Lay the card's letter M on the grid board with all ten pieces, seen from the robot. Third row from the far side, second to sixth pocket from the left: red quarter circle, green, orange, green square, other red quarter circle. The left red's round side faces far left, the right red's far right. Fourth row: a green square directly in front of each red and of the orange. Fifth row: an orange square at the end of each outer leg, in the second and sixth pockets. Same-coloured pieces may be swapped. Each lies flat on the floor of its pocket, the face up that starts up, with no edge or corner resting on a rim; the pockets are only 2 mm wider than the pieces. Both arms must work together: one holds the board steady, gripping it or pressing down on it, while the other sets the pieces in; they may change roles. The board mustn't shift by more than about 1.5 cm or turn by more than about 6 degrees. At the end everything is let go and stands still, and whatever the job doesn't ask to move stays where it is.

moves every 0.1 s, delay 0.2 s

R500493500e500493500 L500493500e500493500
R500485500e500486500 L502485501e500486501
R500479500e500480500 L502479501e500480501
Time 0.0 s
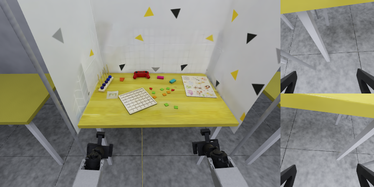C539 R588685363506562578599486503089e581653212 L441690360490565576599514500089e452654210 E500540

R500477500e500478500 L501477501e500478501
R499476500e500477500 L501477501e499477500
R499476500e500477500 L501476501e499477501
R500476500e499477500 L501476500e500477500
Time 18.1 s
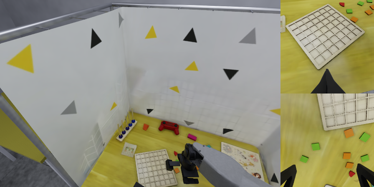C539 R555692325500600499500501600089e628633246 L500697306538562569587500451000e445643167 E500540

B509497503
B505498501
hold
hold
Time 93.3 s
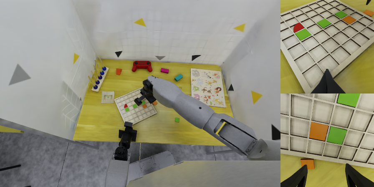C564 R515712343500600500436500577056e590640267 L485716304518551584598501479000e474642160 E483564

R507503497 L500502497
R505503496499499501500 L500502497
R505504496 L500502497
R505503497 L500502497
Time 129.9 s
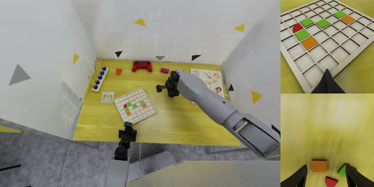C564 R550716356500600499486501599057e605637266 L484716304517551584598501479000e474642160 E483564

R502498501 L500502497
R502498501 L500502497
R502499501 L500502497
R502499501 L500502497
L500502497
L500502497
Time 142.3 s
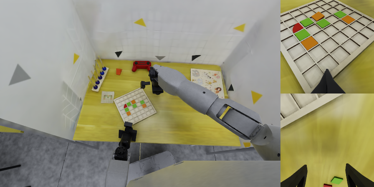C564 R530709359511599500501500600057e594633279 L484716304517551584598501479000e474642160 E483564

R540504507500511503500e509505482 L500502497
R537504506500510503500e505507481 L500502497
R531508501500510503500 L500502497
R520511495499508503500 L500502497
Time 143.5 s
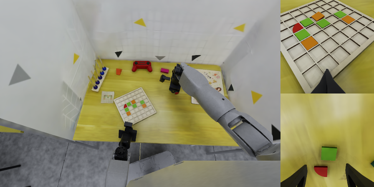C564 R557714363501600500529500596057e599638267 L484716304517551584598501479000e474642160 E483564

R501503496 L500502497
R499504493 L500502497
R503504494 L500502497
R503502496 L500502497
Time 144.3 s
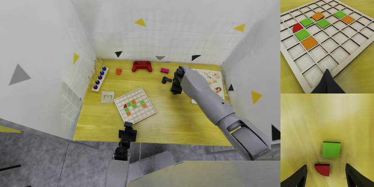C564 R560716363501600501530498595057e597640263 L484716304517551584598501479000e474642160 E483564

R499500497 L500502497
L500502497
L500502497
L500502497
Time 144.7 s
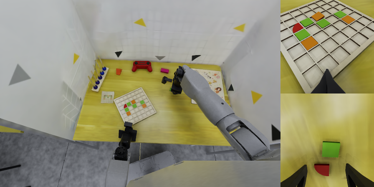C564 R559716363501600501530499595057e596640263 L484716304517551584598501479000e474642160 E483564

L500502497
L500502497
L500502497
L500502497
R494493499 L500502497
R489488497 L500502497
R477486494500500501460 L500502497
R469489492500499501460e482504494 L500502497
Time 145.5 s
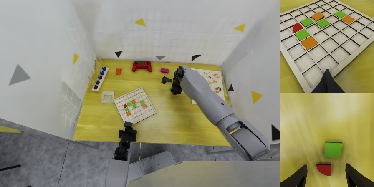C564 R557714362501600500530500595057e595641262 L484716304517551584598501479000e474642160 E483564

R475493493500498500463e480505493 L501502497
R469496491500499501484 L500502497
R467496490 L500502497
R466495491500499500505 L500502497
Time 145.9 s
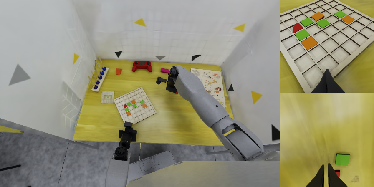C564 R546711358500600500528500596001e590642261 L484716304517551584598501479000e474642160 E483564

R475496494500498500505e478503494 L500502497
R473496493500499500505e473504492 L500502497
R466496492501499501505 L500502497
R460497489 L500502497
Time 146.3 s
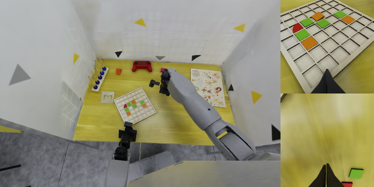C564 R537711355501600500527500596002e583644258 L484716304517551584598501479000e474642160 E483564

R472497492 L500502497
R474497494e471501492 L500502497
R470497494500499500500e465501491 L500502497
R462498491 L500502497
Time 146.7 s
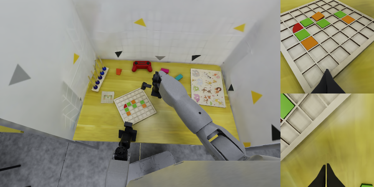C564 R525711350501600499526500597002e574645255 L484716304517551584598501479000e474642160 E483564

R464500488 L500502497
R470499491 L500502497
R473499494501499499500e471497493 L500502497
R468499493e466496492 L500502497
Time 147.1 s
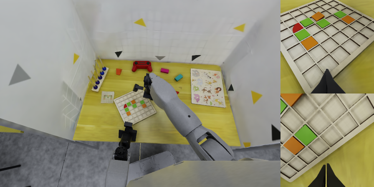C564 R511711345499600498524502597002e564645252 L484716304517551584598501479000e474642160 E483564

R467498491 L500502497
R467499489499498502500 L500502497
R476500494 L500502497
R482500497 L500502497
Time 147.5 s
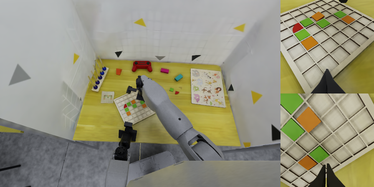C564 R500711342500600499522501598002e555644250 L484716304517551584598501479000e474642160 E483564

R484499498500499500500e483495498 L500502497
R483499497e483495498 L500502497
R483499496 L501502497
R489499499 L500502497
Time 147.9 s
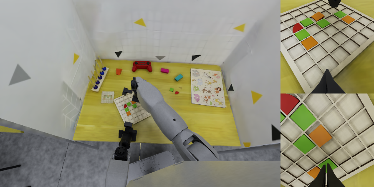C564 R495712341500600499522501598002e551644250 L484716304517551584598501479000e474642160 E483564

R492499500501499499500 L500502497
R493500500 L500502497
R495500500 L500502497
R495500500 L500502497
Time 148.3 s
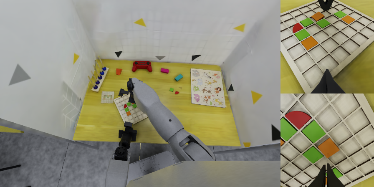C564 R491712340500600499521501598002e547643249 L484716304517551584598501479000e474642160 E483564

R494500501500499500500 L500502497
R495500501 L500502497
R497498502 L501502497
R499498502 L500502497
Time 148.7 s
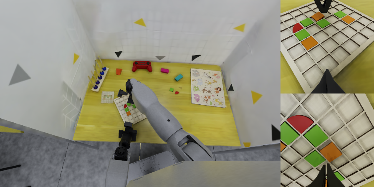C564 R490713339501600499521501598002e546643249 L484716304517551584598501479000e474642160 E483564

R500498502 L500502497
R500498501 L500502497
R500498501 L500502497
R500498501 L500502497
L500502497
L500502497
L500502497
L500502497
L500502497
L500502497
R497504507 L500502497
R495509513 L500502497
R494509509 L500502497
R494505502 L500502497
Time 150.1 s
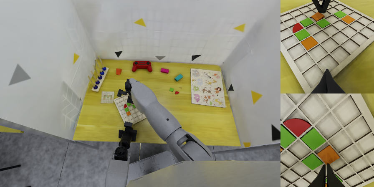C564 R489716341501600499520500598002e545642251 L484716304517551584598501479000e474642160 E483564

R495503498 L500502497
R496502496 L500502497
R496501497 L500502497
R495501496 L500502497
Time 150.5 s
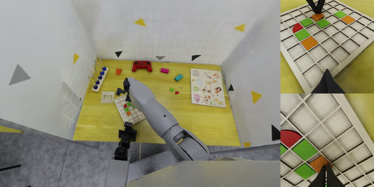C564 R486716343501600500520500598002e542640253 L484716304517551584598501479000e474642160 E483564

R495501496 L500502497
R495500496 L500502497
R497499497 L500502497
R498499497 L500502497
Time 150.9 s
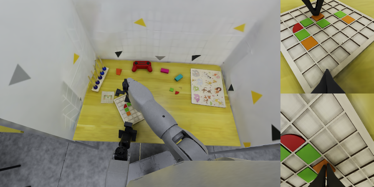C564 R485717342501600500520500598002e542640253 L484716304517551584598501479000e474642160 E483564

R501494498e507501500 L500502497
R502490498e509502500 L500502497
R506488497 L500502497
R515491498 L500502497
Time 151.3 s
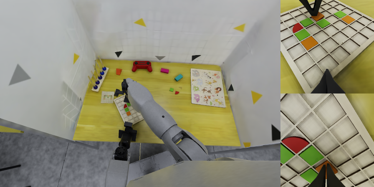C564 R483714341500600500519500598002e543641252 L484716304517551584598501479000e474642160 E483564

R517496497 L500502497
R513499496 L500502497
R506500496 L500502497
R503499498 L500502497
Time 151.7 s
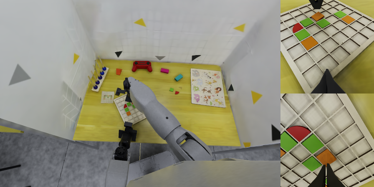C564 R488712341500600500520500598002e546642252 L484716304517551584598501479000e474642160 E483564

R501499499 L500502497
L500502497
R502500499 L501502497
L500502497
L500502497
L500502497
L500502497
L500502497
L500502497
L500502497
L500502497
R499505504 L500502497
R498512509 L500502497
R496513505 L500502497
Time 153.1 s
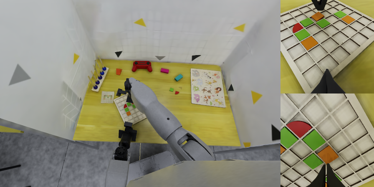C564 R488713340500600500520500598002e546642251 L484716304517551584598501479000e474642160 E483564

R494508500 L500502497
R494505499 L500502497
R494503499 L500502497
R493502497 L500502497
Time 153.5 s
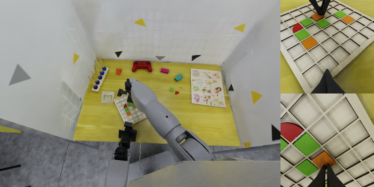C564 R488716342501600500521500598003e545641253 L484716304517551584598501479000e474642160 E483564

R491502495 L500502497
R491502495 L501502497
R490503494 L501502497
R491502494 L501502497
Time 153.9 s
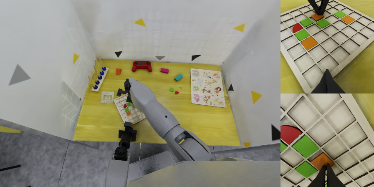C564 R488716343501600501521499598003e544641253 L484716304517551584598501479000e474642160 E483564

R492501493 L500502497
R494497493 L500502497
R495493493 L500502497
R501490495 L501502497
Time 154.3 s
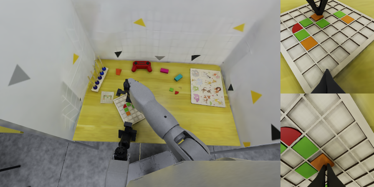C564 R487716342501600501521499598003e544641252 L484716304517551584598501480000e474642160 E483564

R506487500 L501502497
R509489502 L501502497
R510494502 L500502497
R506498500 L500502497
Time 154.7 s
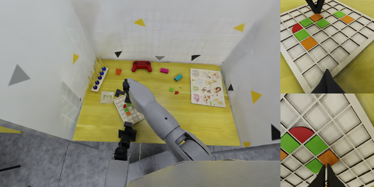C564 R487712341500600500520500598003e545642251 L484716304517551584598501480000e474642160 E483564

R501499499 L501502497
R499498499 L501502497
R499498500 L500502497
R499498500 L500502497
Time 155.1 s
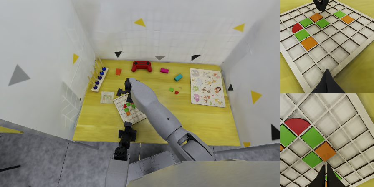C564 R488712340500600500520500598003e546642251 L484716304517551584598501480000e474642160 E483564

L501502497
L501502497
L500502497
L500502497
L501502497
L501502497
L501502497
L500502497
R496505503 L500502497
R492512505 L501502497
R493514502 L501502497
R492509499 L501502497
R495505498 L500502497
R497502499 L501502497
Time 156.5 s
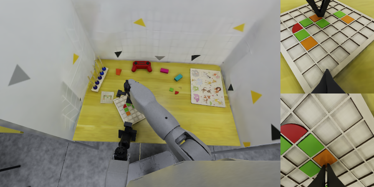C564 R487717341501600500520500598003e545641252 L484716304517551584598501480000e474642160 E483564

R495501498 L501502497
R493501497 L501502497
R493501497 L500502497
R493501497 L501502497
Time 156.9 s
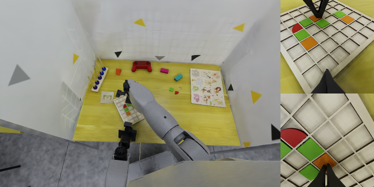C564 R486717341501600500521500598003e543641252 L484716304517551584598501480000e474642160 E483564

R495500497 L500502497
R495499496 L500502497
R497495496 L501502497
R499490497 L501502497
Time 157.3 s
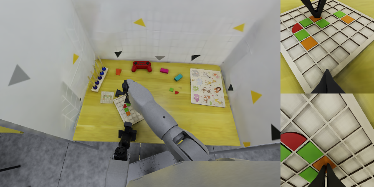C564 R485717341501600501521499598003e543641252 L484716304517551584598501480000e474642160 E483564

R507487499 L501502497
R513486502 L500502497
R516491503 L500502497
R515497502 L500502497
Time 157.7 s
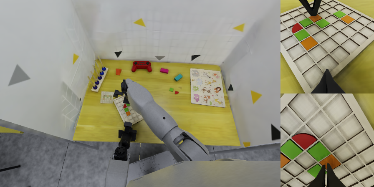C564 R484713340499600500519500598003e544641251 L484716304517551584598501480000e474642160 E483564

R508499500 L501502497
R503499499 L501502497
R501499500 L500502497
R502498501 L500502497
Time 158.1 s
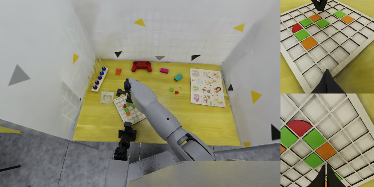C564 R488712340500600500520500598003e547642251 L484716304517551584598501480000e474642160 E483564

R502498501 L501502497
R501499501 L501502497
L500502497
L500502497
L500502497
L501502497
L501502497
L501502497
L500502497
R508498503500501500540 L500502497
R516498506500501500540 L501502497
R529498511500502500540 L501502497
R536498514500502500521 L501502497
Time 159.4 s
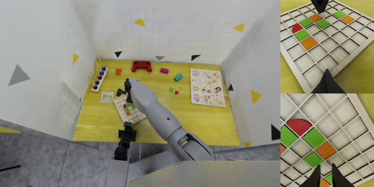C564 R490712341500600500521500598037e549643251 L484716304517551584598501480000e474642160 E483564

R527498510500501500509 L500502497
R526499509500501500500 L500502497
R529498509e510501499 L501502497
R529497509500501500500e510501499 L501502497
